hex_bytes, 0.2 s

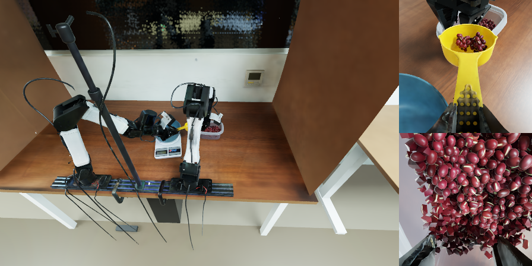R 7 753 852, -14 99 2, -10 1 -100, 43. L -147 678 732, 75 48 46, 52 1 -85, 18. Camera 817, -2 69 72, 100 2 0

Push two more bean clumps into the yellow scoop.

8238088707F881280690D8068077FC800800800F80
